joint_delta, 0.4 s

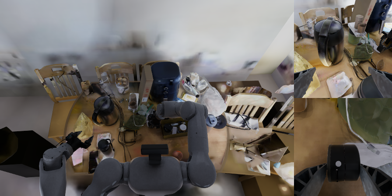R joints 10 -86 -64 -74 79 2 27, 440 0 38, 3 34 -94, 98 16 8, 42. L joints -2 55 6 -127 -63 25 -46, 249 403 305, 75 -32 -57, -37 -93 3, 83. Camera -148 17 1300, 55 2 -83, -1 -100 -2

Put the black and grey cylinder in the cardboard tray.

R521509500480500501504458
